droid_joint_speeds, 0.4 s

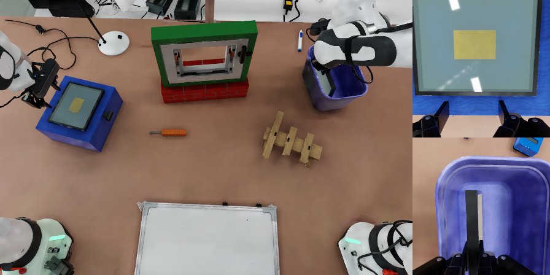R joints 29 24 -18 -113 -5 135 6, 608 -445 130, 5 -20 -98, 17 -96 20, 15. L joints -56 3 59 -144 -7 147 113, 471 550 130, 1 -5 -100, -97 24 -2, 70. Camera 0 2 927, 38 0 -93, 1 -100 1

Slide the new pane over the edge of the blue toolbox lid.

[0.00, 0.00, 0.00, 0.00, 0.00, 0.00, 0.00, 1.00, 0.02, -0.01, -0.02, -0.01, 0.02, 0.01, -0.02, 0.22]
